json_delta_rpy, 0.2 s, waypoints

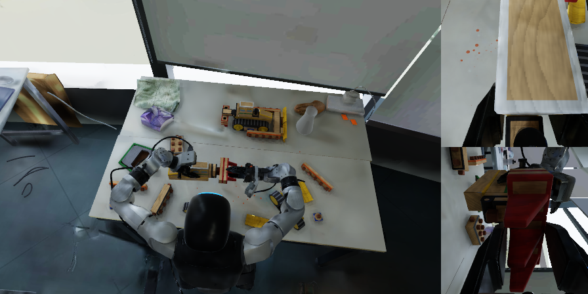R 290 -42 174, 1 100 2, 0 -2 100, 30. L 296 78 143, 2 -76 -65, -100 -4 1, 31. Camera -153 -39 1107, 51 3 -86, 7 -100 0

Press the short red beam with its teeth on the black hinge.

{"right": {"position": {"x": 2.3, "y": -3.9, "z": 6.0}, "rotation": {"roll": 1.2, "pitch": -0.5, "yaw": 0.5}, "grip": 0.00}, "left": {"position": {"x": -1.7, "y": -4.1, "z": 2.0}, "rotation": {"roll": -1.5, "pitch": 0.1, "yaw": -1.7}, "grip": 0.00}}
